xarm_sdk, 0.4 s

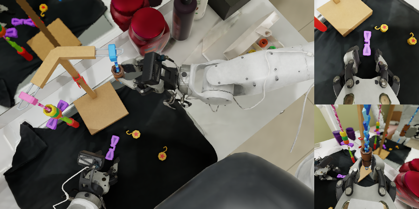R 458 -81 247, 70 71 -8, 71 -70 1, 27. L 330 95 23, 47 -65 -60, -78 -63 7, 43. Camera 211 -7 980, 17 -13 -98, -61 -79 0
right.set_servo_cartesian([457.7, -81.4, 247.2, 176.3, -85.2, 49.0])
right.set_gripper_position(193)
left.set_servo_cartesian([330.4, 95.1, 22.7, 173.4, -52.8, -45.9])
left.set_gripper_position(306)

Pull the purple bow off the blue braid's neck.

right.set_servo_cartesian([457.5, -81.2, 247.3, 176.4, -85.2, 49.0])
right.set_gripper_position(0)
left.set_servo_cartesian([330.4, 96.3, 45.0, 173.6, -52.7, -45.9])
left.set_gripper_position(313)
